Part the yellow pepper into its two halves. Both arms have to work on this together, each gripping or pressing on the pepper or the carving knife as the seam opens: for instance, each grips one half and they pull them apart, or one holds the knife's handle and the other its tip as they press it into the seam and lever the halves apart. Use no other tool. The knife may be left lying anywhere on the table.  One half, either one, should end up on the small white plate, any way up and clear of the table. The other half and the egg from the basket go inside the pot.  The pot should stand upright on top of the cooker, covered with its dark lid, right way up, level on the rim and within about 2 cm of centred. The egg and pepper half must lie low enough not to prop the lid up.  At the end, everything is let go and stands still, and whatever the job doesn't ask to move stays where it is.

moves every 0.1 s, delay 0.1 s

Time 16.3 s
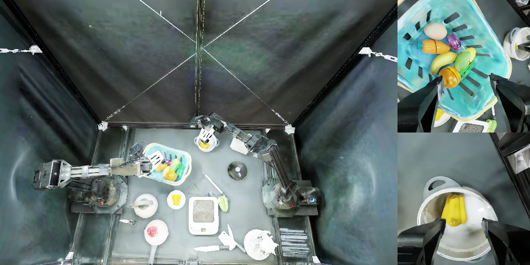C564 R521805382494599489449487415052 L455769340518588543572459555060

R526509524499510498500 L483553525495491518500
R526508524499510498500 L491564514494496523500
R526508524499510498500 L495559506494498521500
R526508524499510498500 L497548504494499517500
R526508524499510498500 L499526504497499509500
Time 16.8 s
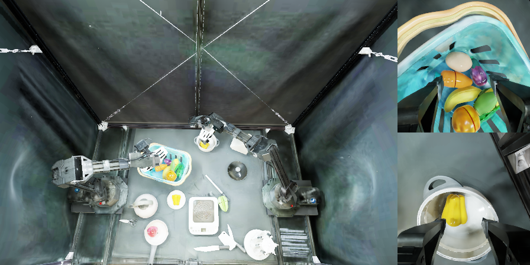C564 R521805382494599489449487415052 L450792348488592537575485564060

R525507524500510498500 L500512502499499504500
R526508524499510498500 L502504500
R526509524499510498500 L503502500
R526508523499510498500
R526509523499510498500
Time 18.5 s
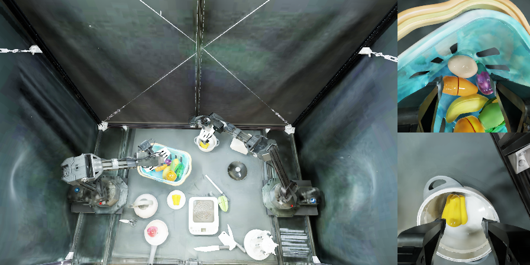C564 R521805382494599489449487415052 L450795348484592536575488565060

R500500500
R502501501
R502500502
R502501502
R502500502
R502500501
R502500502
R502500502
R500486499502500501474 L499513503
R499472497505499503474 L497528505
R494465483511492502485 L495534506
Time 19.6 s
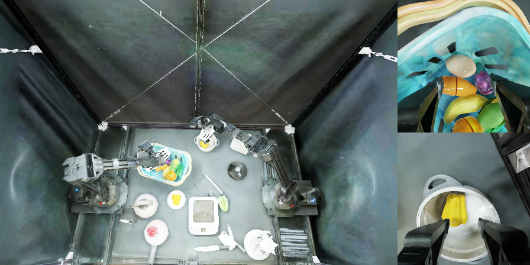C564 R521805382494599490449488415035 L451797349485592536575487565060

R486464469516484500500 L492532507
R480483454516478496500 L492525506
R475500445515475493500 L492520504
R481516460509481493500 L493512502
R489523479504489494500 L493507501
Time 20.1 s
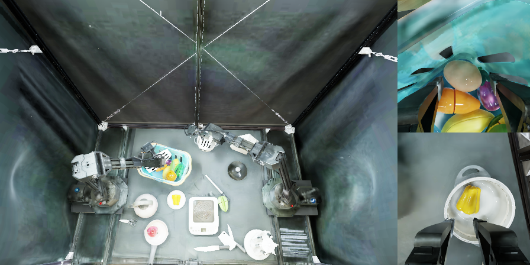C564 R518800370500600510470509405026 L451807351486592536575486564060

R495524492500495495500 L493504500
R498527495499497495500 L493504499
R497518496499498497500 L493504500
R494506495 L494502500
R492501493 L497501500
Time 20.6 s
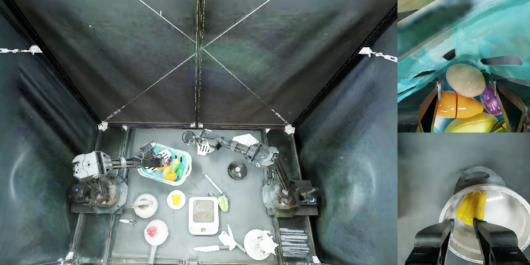C564 R520807370505599510473511404026 L450808351485592536575487565060

R491501492
R491501491
R492502491
R493501492
R493501492
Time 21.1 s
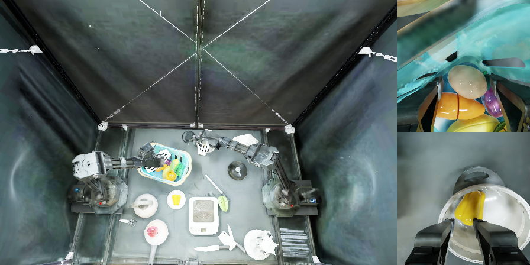C564 R519807370505599510473511404026 L450808351484592536575487565060

R494501493
R497501495
R500501497
hold
hold
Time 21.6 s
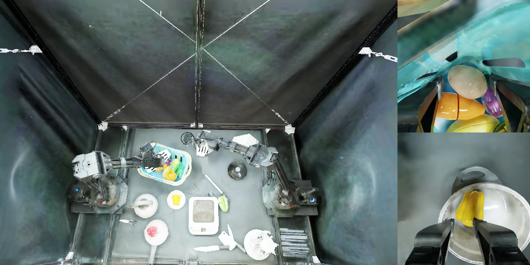C564 R518807369505599510474511404026 L450808351484592536575487565060

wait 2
R500493500
R500486500
R500474501500495502500
R499463505501490505500
R505461501502480511500
R512464497502472515500
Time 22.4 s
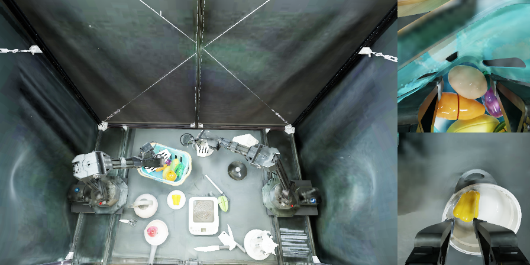C564 R517802366502600508485508401026 L450808351484592536575488565060

R520476492502470516500
R525486490501472515500
R519492495501485510500
R511494502500496505500
R506496505
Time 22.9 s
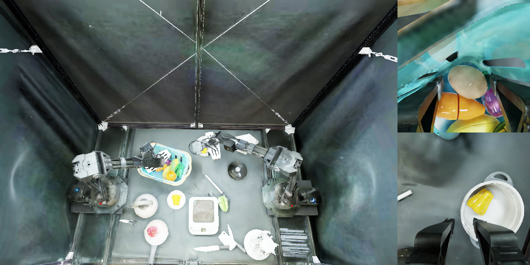C564 R523796360480598504524509403026 L450808351484592536575488565060

R505495507
R505495507
R506495508
R504496506
R502497504
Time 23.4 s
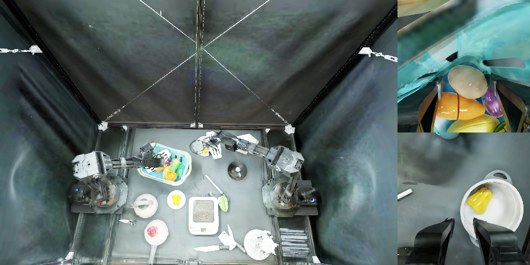C564 R523795361479598504524509403026 L450808351484592536575488565060

R501498501
hold
hold
hold
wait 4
R500504499500499500512
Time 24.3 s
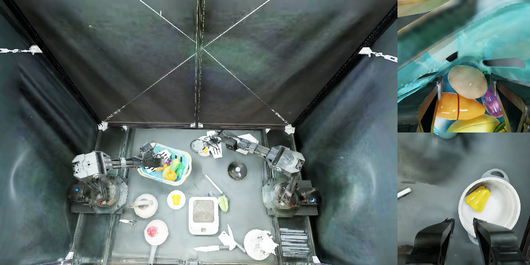C564 R524795362479598504524509403026 L450808351484592536575488565060

R499508497500498500512
R497515497500496500507
R496520498500494500500
R494527497499495500500
R493530498
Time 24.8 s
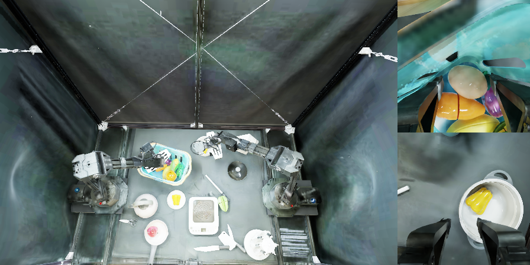C564 R523798362478597504529511405037 L450808351484592536575488565060

R494528497
R495524498
R496517497
R498513496
R498509496
